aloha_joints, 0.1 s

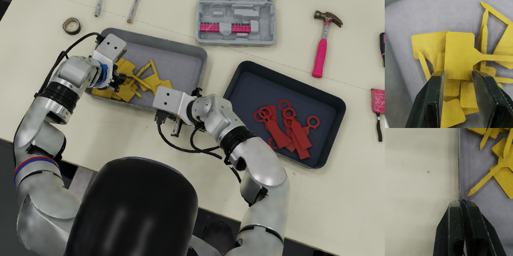R joints -69 -12 74 42 28 18 40, 305 85 37, 5 64 -77, 99 5 11, 3. L joints -48 42 -27 34 -35 58 -22, 361 228 35, 44 -14 -88, -29 -96 1, 28. Camera 15 -63 925, 29 9 -95, 30 -95 0
[-0.833, 0.735, -0.468, 0.591, -0.605, 1.006, -0.379, 0.34, -1.198, -0.214, 1.288, 0.734, 0.488, 0.311, 0.698, 0.03]

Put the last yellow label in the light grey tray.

[-0.869, 0.691, -0.499, 0.657, -0.574, 0.956, -0.390, 0.00, -1.198, -0.214, 1.288, 0.734, 0.488, 0.311, 0.698, 0.00]
